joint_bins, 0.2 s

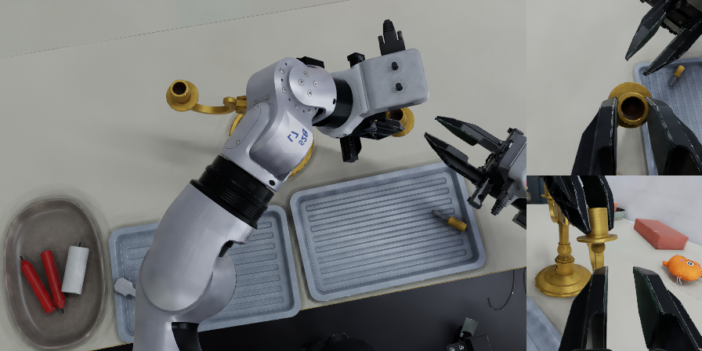R joints -36 -84 70 5 79 -52 25, 312 -181 137, 72 70 -1, 69 -71 11, 18. L joints -103 10 -56 49 -34 35 -59, 331 -130 161, -4 -72 -69, -100 5 1, 20. Camera 142 50 822, 22 -4 -97, -19 -98 0

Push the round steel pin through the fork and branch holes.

130 131 128 127 134 129 127 56 128 128 128 128 128 128 128 20
